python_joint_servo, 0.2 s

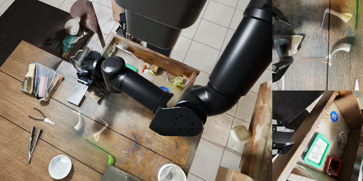R joints 66 -33 33 -78 9 -35 -25, -151 -177 -70, 56 37 -74, 55 -84 0, 26. L joints -43 2 -100 -92 122 -9 84, 233 -140 15, 18 0 -98, 1 -100 0, 87. Camera 340 100 691, -27 -13 -96, -43 90 0
right.servo_j([1.156, -0.572, 0.575, -1.360, 0.150, -0.606, -0.430])
right.gripper.move(0.026)
left.servo_j([-0.759, 0.041, -1.746, -1.605, 2.127, -0.158, 1.472])
left.gripper.move(0.087)

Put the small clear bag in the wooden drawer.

right.gripper.move(0.027)
left.gripper.move(0.082)
